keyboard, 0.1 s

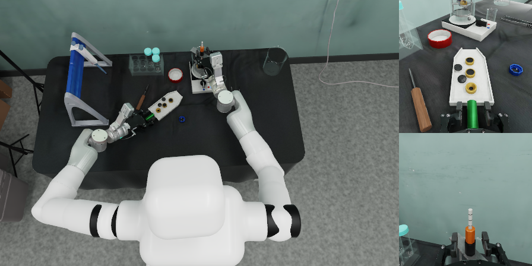R 18 1039 745, -33 4 94, 94 0 33, 38. L -227 1203 518, 68 42 60, 67 -1 -74, 35. Camera 1229, 0 94 34, 100 0 0

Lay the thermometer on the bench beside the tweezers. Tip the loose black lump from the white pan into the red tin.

R> a1 w1 x30 L> d1 f2 x35
